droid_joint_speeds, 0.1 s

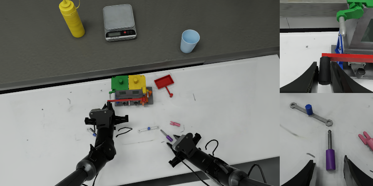R joints 26 87 -12 -14 -27 7, 243 -149 25, 57 41 -71, 57 -82 -2, 34. L joints -42 104 -49 -62 -34 37, 404 94 96, 86 -7 -50, -8 -100 0, 13. Camera 161 1 794, 38 -5 -92, -14 -99 0

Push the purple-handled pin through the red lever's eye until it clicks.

[-0.03, 0.10, -0.01, -0.05, -0.10, 0.01, 0.67, 0.00, 0.00, 0.00, 0.00, 0.00, 0.00, 1.00]
